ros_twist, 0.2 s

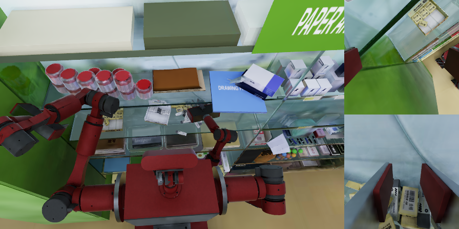R 520 -177 91, 92 23 -33, 22 -97 -7, 29. L 298 454 330, 56 1 -83, -52 -77 -37, 92. Camera -160 4 1051, 53 -3 -85, -6 -100 0

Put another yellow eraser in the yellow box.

right_twist: {linear: {x: 0.005, y: -0.016, z: -0.002}, angular: {x: 0.06, y: -0.01, z: -0.13}}
right_gripper: {position: 0.028}
left_twist: {linear: {x: 0.000, y: 0.000, z: 0.000}, angular: {x: 0.00, y: 0.00, z: 0.00}}
left_gripper: {position: 0.092}
